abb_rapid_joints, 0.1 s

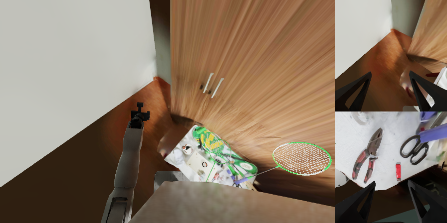R joints 30 -36 27 54 -25 -17 4, -27 -484 76, -2 -7 -100, 30 -95 6, 80. L joints -7 9 0 -97 0 41 -1, 585 291 470, 76 9 -64, -1 -99 -15, 89. Torso joints -100. Base. Camera 163 62 1208, 50 3 -86, 1 -100 -3
T_ROB_R: MoveAbsJ [29.9,-36.1,26.8,54.3,-24.8,-16.9,4.3], vmax, fine, tool0;
T_ROB_R: g_MoveTo 80.3;
T_ROB_L: MoveAbsJ [-6.8,8.7,0.0,-97.2,0.4,41.0,-0.6], vmax, fine, tool0;
T_ROB_L: g_MoveTo 89.1;
Set_torso [-100.0];
Set_base [0.0,0.0,0.0];

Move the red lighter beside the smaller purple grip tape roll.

T_ROB_R: MoveAbsJ [28.5,-37.3,28.4,52.4,-23.0,-16.7,5.9], vmax, fine, tool0;
T_ROB_R: g_MoveTo 80.7;
